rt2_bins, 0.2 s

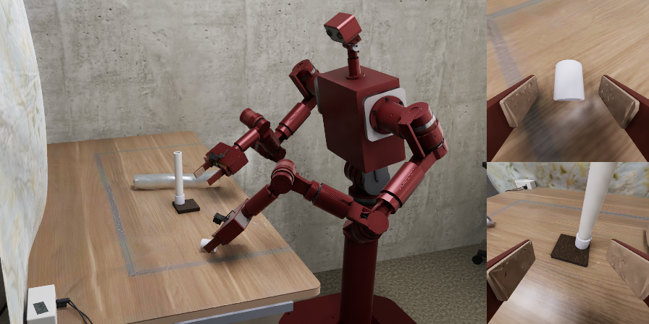R 628 -4 97, 85 25 -47, 29 -96 0, 74. L 698 327 32, 56 -40 -72, -58 -81 0, 66. Base. Camera 1108 1737 809, -31 -89 -34, -94 34 0

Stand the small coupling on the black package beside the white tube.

0 128 128 128 128 128 128 0 129 127 126 128 128 128 29 128 128 128
